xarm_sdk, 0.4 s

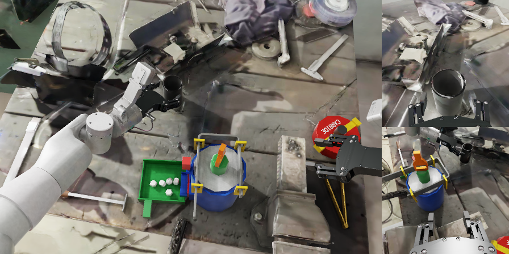R 463 -115 272, 25 78 -57, 95 -31 0, 48. L 683 240 74, 81 -43 -41, -47 -88 0, 70. Camera 169 87 879, 46 7 -89, 16 -99 0
right.set_servo_cartesian([463.0, -115.2, 272.2, -179.9, -55.3, 72.1])
right.set_gripper_position(580)
left.set_servo_cartesian([683.4, 240.4, 73.9, -179.4, -65.9, -28.6])
left.set_gripper_position(841)

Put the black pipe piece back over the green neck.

right.set_servo_cartesian([462.9, -115.2, 272.1, -179.7, -55.3, 72.1])
right.set_gripper_position(583)
left.set_servo_cartesian([694.1, 233.5, 71.8, -179.6, -65.9, -28.6])
left.set_gripper_position(847)
